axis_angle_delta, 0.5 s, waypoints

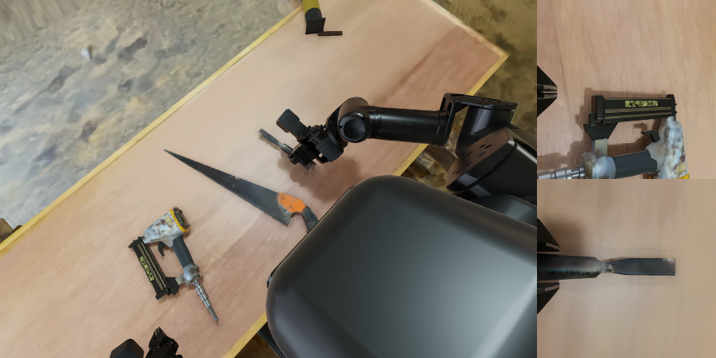R 349 -265 40, 35 3 -94, 12 -99 1, 29. L 232 355 115, 57 -8 -82, -16 -99 -1, 0. Camera 166 39 904, 20 -20 -96, -70 -71 0

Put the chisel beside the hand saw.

right position: -0.9 0.1 -1.9; rotation: 0.76 0.55 0.35 0.5; gripper: 4.6
left position: 0.0 0.0 0.0; rotation: -0.56 0.59 0.58 0.1
